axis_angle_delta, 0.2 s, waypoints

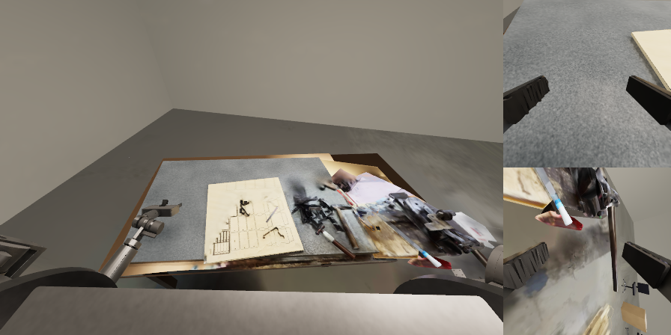R 243 -909 152, 34 -73 -59, -15 -66 73, 92. L 632 526 101, 74 -1 -67, 1 -100 3, 96. Base. Camera 60 1 977, 73 2 -68, 2 -100 0

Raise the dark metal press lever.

right position: -4.5 -3.3 -0.6; rotation: -0.82 0.41 -0.40 5.1; gripper: 9.1
left position: 0.0 0.0 0.0
base: 0.0 0.0 0.0
